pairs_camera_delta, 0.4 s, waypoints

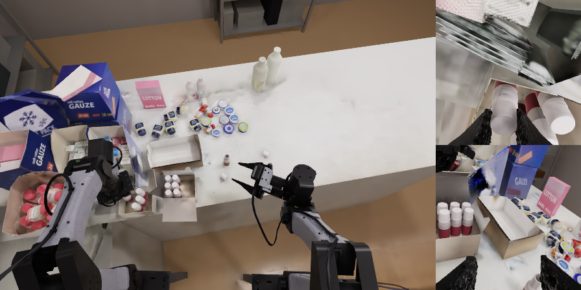R 63 83 758, -90 -31 29, 37 -92 16, 49. L -303 157 805, -2 41 91, 89 -40 20, 21. Camera 878, 0 -44 -90

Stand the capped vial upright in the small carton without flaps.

R: position x=+0 y=+0 z=+0 rotation rx=-0.1 ry=+0.0 rz=+0.0 grip=+1 | L: position x=-4 y=+3 z=+7 rotation rx=-1.2 ry=+0.4 rz=+0.4 grip=-10
